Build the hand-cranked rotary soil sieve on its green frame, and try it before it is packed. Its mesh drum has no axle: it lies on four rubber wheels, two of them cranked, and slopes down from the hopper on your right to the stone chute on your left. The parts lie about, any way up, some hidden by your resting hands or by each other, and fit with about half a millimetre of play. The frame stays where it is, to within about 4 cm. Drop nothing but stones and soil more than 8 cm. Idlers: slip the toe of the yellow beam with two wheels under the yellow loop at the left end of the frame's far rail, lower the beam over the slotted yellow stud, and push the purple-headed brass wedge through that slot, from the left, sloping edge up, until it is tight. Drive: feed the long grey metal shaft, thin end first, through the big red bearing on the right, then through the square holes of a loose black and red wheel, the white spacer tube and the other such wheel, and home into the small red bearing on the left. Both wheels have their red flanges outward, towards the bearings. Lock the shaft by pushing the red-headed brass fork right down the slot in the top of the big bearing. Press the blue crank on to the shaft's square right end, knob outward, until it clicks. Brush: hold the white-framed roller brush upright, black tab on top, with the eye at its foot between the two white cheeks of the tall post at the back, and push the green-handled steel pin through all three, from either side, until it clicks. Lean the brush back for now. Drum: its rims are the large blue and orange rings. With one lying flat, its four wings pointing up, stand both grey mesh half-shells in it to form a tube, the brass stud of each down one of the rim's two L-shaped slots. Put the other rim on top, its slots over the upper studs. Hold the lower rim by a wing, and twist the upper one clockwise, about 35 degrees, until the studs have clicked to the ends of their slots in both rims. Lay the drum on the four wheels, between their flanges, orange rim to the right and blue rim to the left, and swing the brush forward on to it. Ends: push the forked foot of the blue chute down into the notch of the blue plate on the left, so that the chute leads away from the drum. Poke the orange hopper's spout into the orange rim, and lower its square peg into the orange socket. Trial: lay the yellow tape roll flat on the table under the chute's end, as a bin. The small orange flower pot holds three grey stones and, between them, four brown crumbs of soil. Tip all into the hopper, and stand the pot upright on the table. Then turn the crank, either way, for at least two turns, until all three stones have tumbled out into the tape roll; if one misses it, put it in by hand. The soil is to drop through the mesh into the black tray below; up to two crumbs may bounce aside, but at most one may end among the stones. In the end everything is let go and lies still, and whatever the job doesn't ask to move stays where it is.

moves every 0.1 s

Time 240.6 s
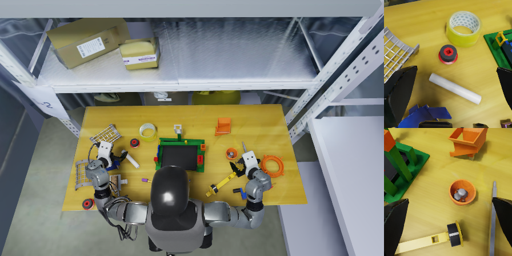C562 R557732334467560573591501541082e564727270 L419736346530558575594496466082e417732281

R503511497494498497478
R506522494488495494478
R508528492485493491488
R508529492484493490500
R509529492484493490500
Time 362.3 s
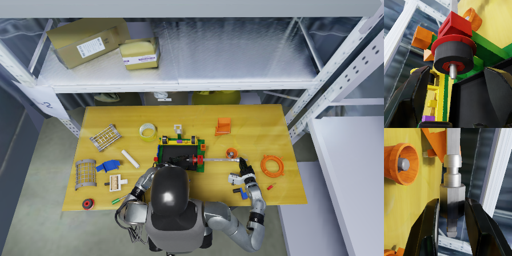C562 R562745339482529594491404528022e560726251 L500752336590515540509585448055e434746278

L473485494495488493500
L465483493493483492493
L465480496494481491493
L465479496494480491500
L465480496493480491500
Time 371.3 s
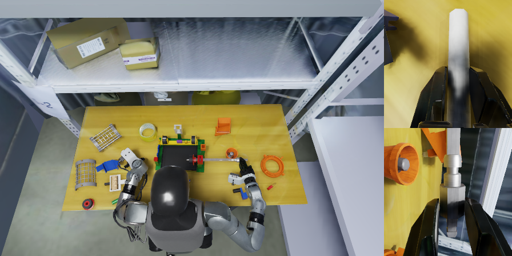C562 R562745339482529594491404528022e560726251 L422776348450571549570500572021e431744281

L500500500500500500481
L500500500500500500480
L500501500500500500480
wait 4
L500486500
L500471500
L508468500500508498490
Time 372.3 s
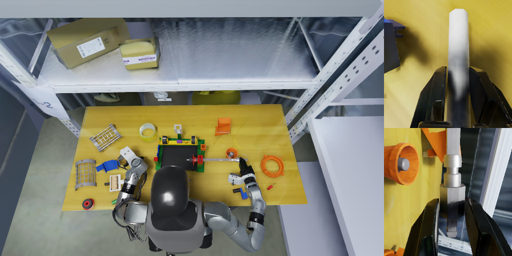C562 R562745339482529594491404528022e560726251 L422771348449571550570500571021e430743282

L514475498500516497490
L519481497500521496490
L520483497500522496490
L521483498500523496490
L521483497499523496490
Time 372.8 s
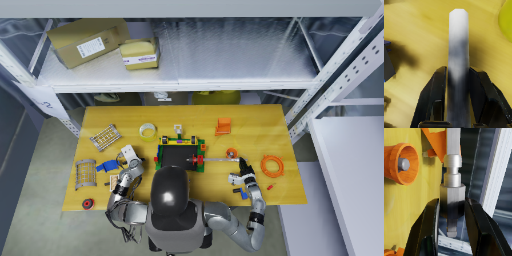C562 R562745339482529594491404528022e560726251 L429762347469572562588497547021e423739280

L521484496499523495490
L521484496499523495490e491491499
L521485496501523496490e493492498
L520485497502523496490
L518486497503522497490
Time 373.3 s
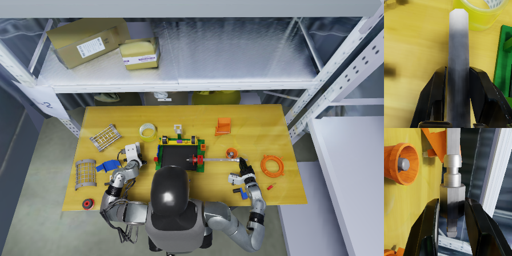C562 R562745339482529594491404528022e560726251 L438755347496572569599492514021e419734280

L517487496503522497490
L517488495502522496490
L517489496501522496490
L517489496499522497490
L516490497498522497490
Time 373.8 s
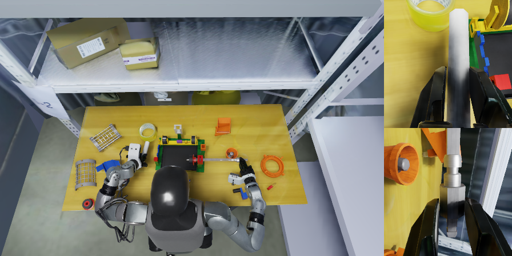C562 R562745339482529594491404528022e560726251 L446751345522569569598487482021e416730280

L516491495496521498490
L516492494495521498490
L517494494495521498490
L517496494496521498490
L515498494497521498490e497484509
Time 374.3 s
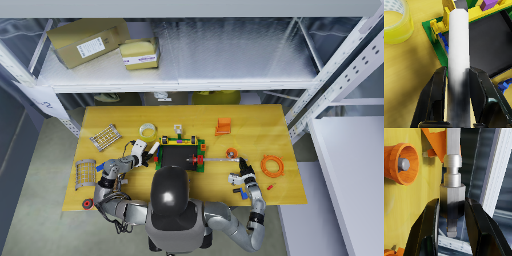C562 R562745339482529594491404528022e560726251 L456746344548570552583481448021e415724288

L515498495498521498490e495482507
L515498496499521497490
L518497497499521495490
L515498497499521497490
L514499498499521497490
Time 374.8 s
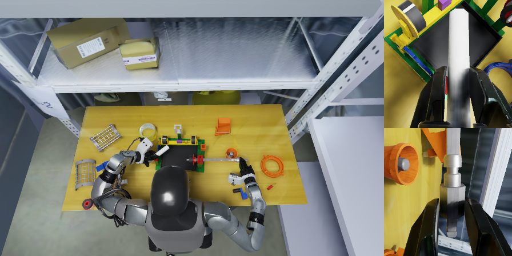C562 R562745339482529594491404528022e560726251 L464745342567568531559477423021e415718292

L514500497499521497490
L514501497499520497490
L514501497500520497490
L515502498500521497490
L515502498500521496490
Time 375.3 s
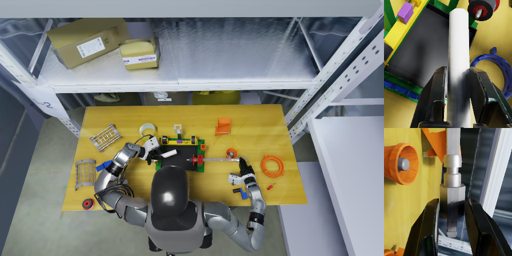C562 R562745339482529594491404528022e560726251 L472745340576564506529475408021e418717299

L515502498500521496490
L514502498500520497490
L512501499500519497490
L508500500500513498490
L505501501500510498490
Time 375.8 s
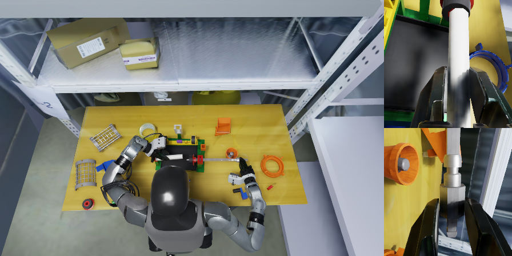C562 R562745339482529594491404528022e560726251 L478746339577561483501473404021e423718305

L506500501500508498490
L505499502501507498490
L502500502501503499490
L501501503
L501502503
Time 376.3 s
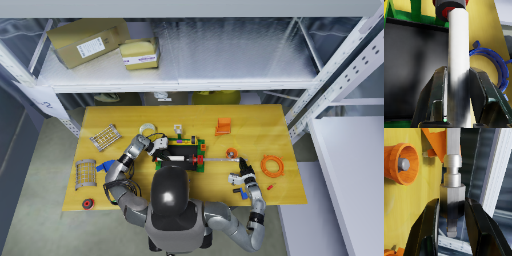C562 R562745339482529594491404528022e560726251 L480748338576561477493473404021e426718307

L501503503
L501501503
L501498503e498495501
L501497503e498495501
L501496502
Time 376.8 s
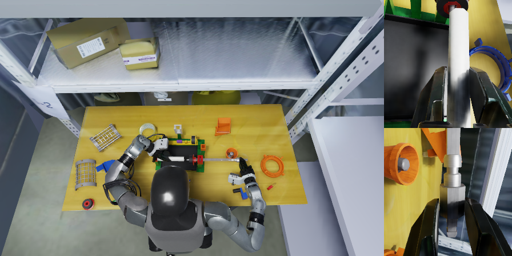C562 R562745339482529594491404528022e560726251 L480750338575562477493473404021e426718307

L501495502
L501495503
L501495503
L501495503
L501495503
L501495503
L501495503
L501495503
L500496502
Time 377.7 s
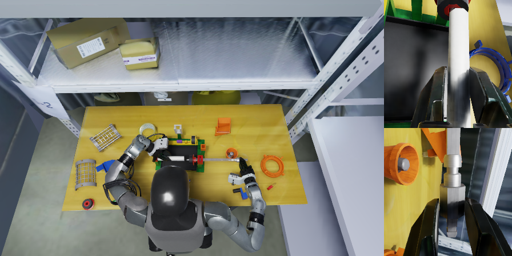C562 R562745339482529594491404528022e560726251 L480749339576561478493473404021e426718307

L500497501
L500498501
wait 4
L500503500500500499508
L501507500
L501510500
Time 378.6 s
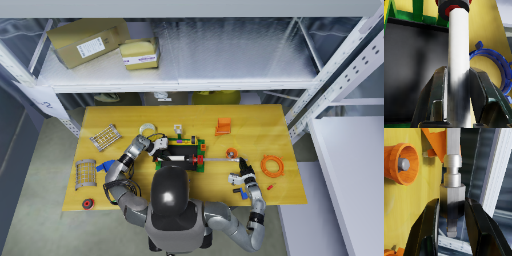C562 R562745339482529594491404528022e560726251 L480750339577559478493474404021e426719307

L501511500
L500510499
L501510499
L501511498
L501511498
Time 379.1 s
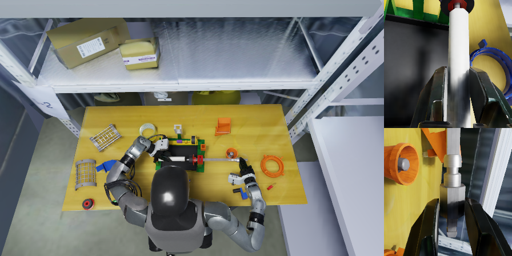C562 R562745339482529594491404528022e560726251 L481753339578559478493474404021e426720307

L500508499
L500505499e500497501
L500504499e499497501
L500502498
L500502499
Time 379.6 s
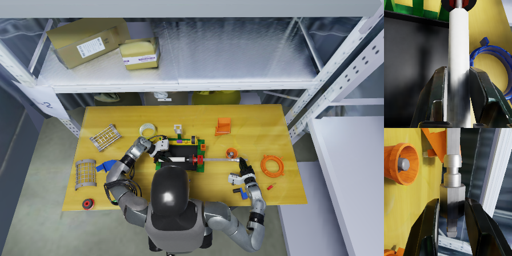C562 R562745339482529594491404528022e560726251 L481754339577560478493474404021e426720307

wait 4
R497501500 L504500499
R494501500 L508500499
R492502500 L511499499500500501500
R491502500 L512499498
R494502501 L511499498
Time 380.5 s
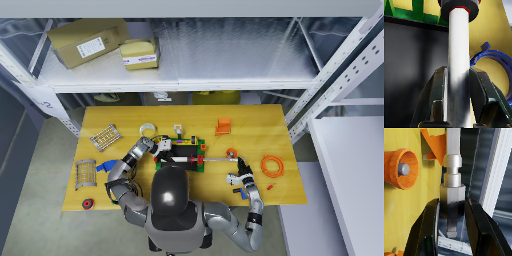C562 R560745339482529594491404527022e559726250 L484754339577560478493474404021e428720308

R496501500 L509500498
R498501500 L508499498
L508499499
L509499499
L508499499
